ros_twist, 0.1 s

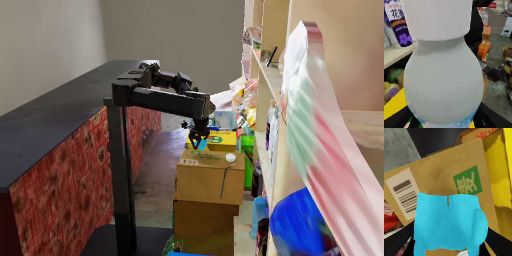R 336 -91 258, -8 3 -100, 39 92 -1, 66. L 324 62 384, 41 -88 -26, -90 -43 1, 61. Camera 488 -1763 964, -10 93 -34, 99 11 0

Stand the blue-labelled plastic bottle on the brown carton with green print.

right_twist: {linear: {x: 0.000, y: 0.000, z: 0.000}, angular: {x: 0.00, y: 0.00, z: 0.00}}
right_gripper: {position: 0.059}
left_twist: {linear: {x: 0.006, y: 0.001, z: -0.007}, angular: {x: 0.02, y: 0.02, z: 0.00}}
left_gripper: {position: 0.049}
